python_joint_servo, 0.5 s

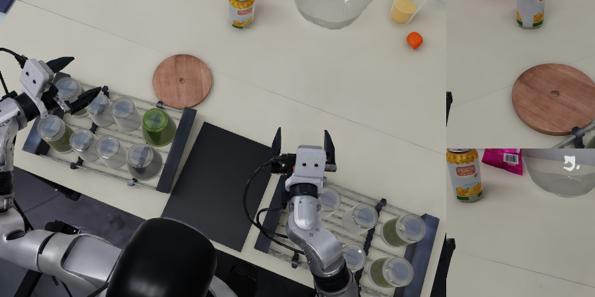R joints -34 -43 2 -41 77 53 -41, 352 -101 220, 93 31 -17, 32 -95 0, 82. L joints 11 74 44 4 -60 33 -49, 303 330 232, 87 -42 -25, -44 -90 -1, 82. Camera 41 -69 1020, 27 11 -95, 38 -93 0
right.servo_j([-0.587, -0.744, 0.036, -0.712, 1.343, 0.922, -0.707])
right.gripper.move(0.082)
left.servo_j([0.191, 1.291, 0.764, 0.064, -1.047, 0.568, -0.854])
left.gripper.move(0.082)

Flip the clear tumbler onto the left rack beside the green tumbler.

right.gripper.move(0.083)
left.servo_j([0.194, 1.288, 0.764, 0.056, -1.047, 0.574, -0.854])
left.gripper.move(0.083)
